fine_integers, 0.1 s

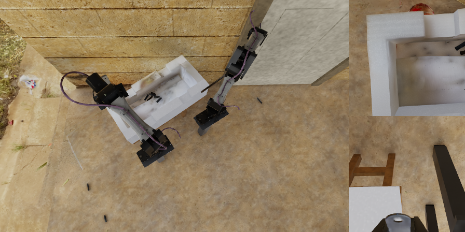R 142 -488 592, 0 20 -98, -100 -3 -1, 11. L 276 251 759, 47 -1 -88, -2 -100 1, 90. Camera -211 201 1585, 27 -17 -95, -54 -84 0
14205,-48818,59236,-21436,20759,2096,1089,27556,25076,75908,30366,-244,7613,8960

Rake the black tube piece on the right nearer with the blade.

12681,-52305,58678,-22151,20935,1466,0,27561,25074,75920,30362,-243,7621,8960
